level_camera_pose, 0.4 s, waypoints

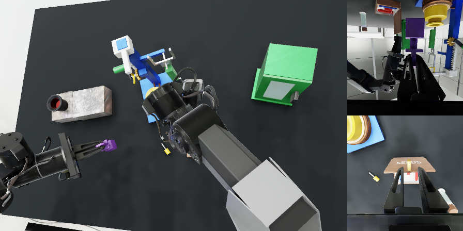R -72 574 91, 1 96 29, 100 1 -6, 21. L -318 528 30, 81 47 35, -39 -2 92, 5. Camera 703, -23 96 18, 97 23 0
R482644273501596529600501494021 L420632258581547535461498592005

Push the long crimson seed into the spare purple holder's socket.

R481662250503577564600500495022 L420632258581547535461498592000
